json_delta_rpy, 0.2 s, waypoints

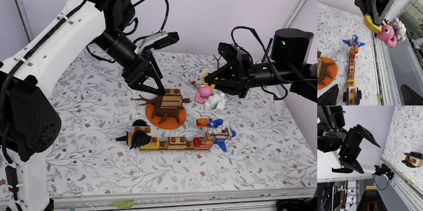R 245 -11 341, 4 96 -26, 15 -27 -95, 12. L 256 108 317, -31 -78 -55, -92 9 38, 94. Camera -122 206 699, 62 -18 -77, -10 -98 15

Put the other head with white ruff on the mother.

{"right": {"position": {"x": 12.6, "y": 10.3, "z": -1.9}, "rotation": {"roll": 5.6, "pitch": -16.1, "yaw": -2.8}, "grip": 0.00}}
